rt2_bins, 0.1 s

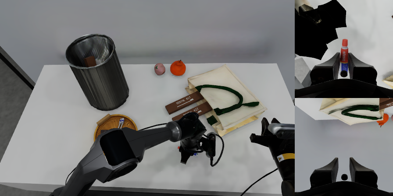R 276 -318 270, 95 -6 -31, 6 100 1, 22. L 236 -77 81, 0 0 -100, 95 -30 0, 16. Camera -9 7 851, 54 10 -84, 7 -99 -8

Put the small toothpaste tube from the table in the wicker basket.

0 128 128 128 128 128 128 197 131 147 126 130 130 158 231
